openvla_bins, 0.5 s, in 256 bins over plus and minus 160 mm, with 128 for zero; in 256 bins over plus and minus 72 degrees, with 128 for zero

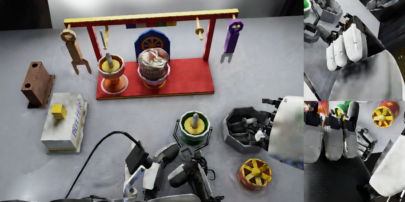R 237 68 427, 6 54 84, 87 38 -31, 73, tips 40 124 70, 44 24 78, 27 74 5, 40 74 -9, 51 73 -27. L 66 97 478, 29 -28 92, 95 24 -22, 27, tips 35 -99 69, 35 -45 71, 12 -75 5, 24 -76 -10, 38 -78 -26. Camera 491, -5 -56 -82

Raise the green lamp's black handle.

128 128 128 128 128 128 191 128 128 128 128 128 128 128 128 128 128 128 128 128 128 128 129 123 120 105 124 133 20 128 128 128 128 128 128 128 128 128 128 128 128 128 128 128
